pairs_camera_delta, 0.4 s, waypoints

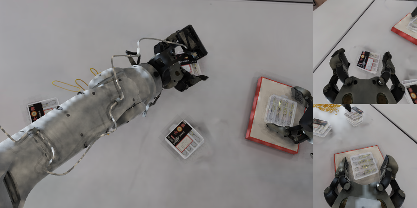R 296 7 920, -76 -47 45, 58 -80 14, 101. L 81 -110 889, 64 -41 65, 53 85 1, 102. Camera 883, 14 -26 -95

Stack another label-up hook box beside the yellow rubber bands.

R: position x=+4 y=-7 z=-27 rotation rx=-0.2 ry=-0.1 rz=-0.3 grip=+1 | L: position x=-5 y=+9 z=+19 rotation rx=-0.2 ry=+0.2 rz=+1.0
